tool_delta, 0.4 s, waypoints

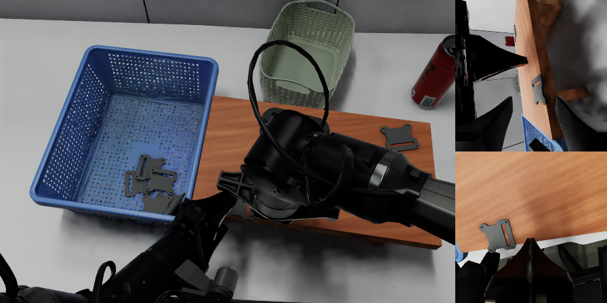R 64 541 211, 6 99 15, 95 -1 -30, 0. L -7 551 202, 62 33 71, -19 94 -27, 58. Camera 691, 0 88 48, 100 0 0

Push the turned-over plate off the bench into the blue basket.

R495495521500492505500 L487503457500509503501
